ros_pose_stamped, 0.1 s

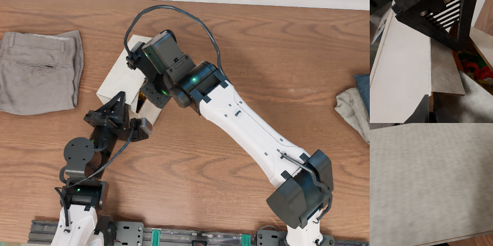R 364 142 216, 34 48 -81, 83 -56 1, 0. L 313 204 235, 97 -24 -8, -17 -37 -91, 3. Camera 48 39 921, 29 2 -96, 6 -100 0
right_pose: {position: {x: 0.3644, y: 0.1425, z: 0.2157}, orientation: {x: -0.838, y: -0.450, z: -0.275, w: 0.140}}
right_gripper: {position: 0.0000}
left_pose: {position: {x: 0.3133, y: 0.2041, z: 0.2349}, orientation: {x: -0.562, y: 0.475, z: -0.607, w: 0.301}}
left_gripper: {position: 0.0030}

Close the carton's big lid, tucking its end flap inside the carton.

right_pose: {position: {x: 0.3633, y: 0.1387, z: 0.2170}, orientation: {x: -0.838, y: -0.449, z: -0.275, w: 0.142}}
left_pose: {position: {x: 0.3122, y: 0.2037, z: 0.2330}, orientation: {x: -0.555, y: 0.481, z: -0.607, w: 0.303}}
left_gripper: {position: 0.0000}
